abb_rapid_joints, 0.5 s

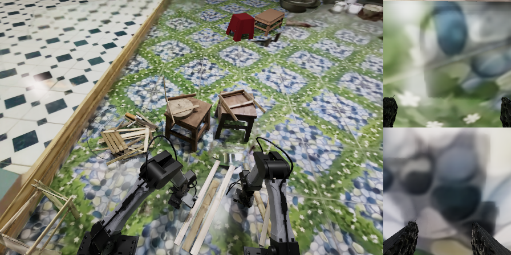R joints 7 155 62 1 -1 26, 298 -279 -253, -3 -1 -100, -35 -94 2, 48. L joints -40 154 75 -11 -1 73, 280 77 -230, 1 0 -100, -92 40 0, 89. Camera -87 15 843, 65 2 -76, 8 -100 3
T_ROB_R: MoveAbsJ [6.5,154.6,62.0,1.4,-0.6,26.4], vmax, fine, tool0;
T_ROB_R: g_MoveTo 48.3;
T_ROB_L: MoveAbsJ [-39.7,153.7,75.3,-11.1,-0.9,73.4], vmax, fine, tool0;
T_ROB_L: g_MoveTo 88.6;

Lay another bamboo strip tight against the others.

T_ROB_R: MoveAbsJ [-8.8,152.7,64.8,-3.0,-0.4,8.1], vmax, fine, tool0;
T_ROB_R: g_MoveTo 53.1;
T_ROB_L: g_MoveTo 89.1;
